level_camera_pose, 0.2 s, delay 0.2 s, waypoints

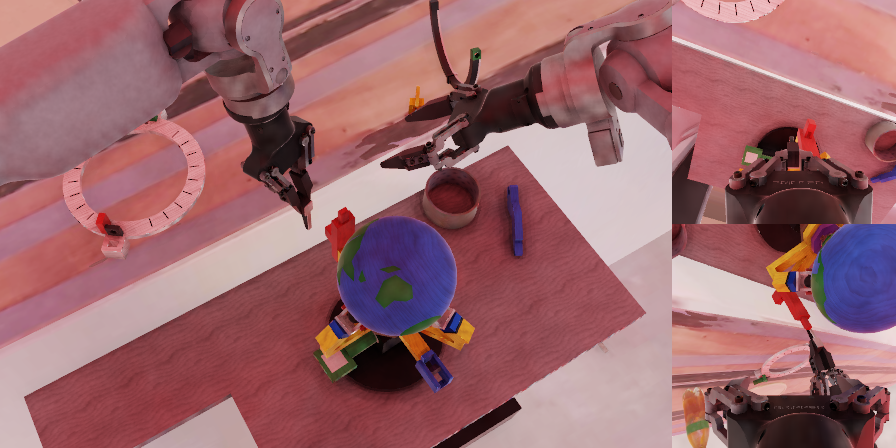R 68 693 465, -82 57 7, -33 -38 -86, 102. L -43 765 422, 21 96 -16, 63 -1 78, 14. Camera 882, 0 89 46, 100 0 0
R517673366418557507467462414102 L489691356521596484563499578014

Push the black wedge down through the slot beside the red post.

R517673366418557506467462414102 L499699359515597479583499556000
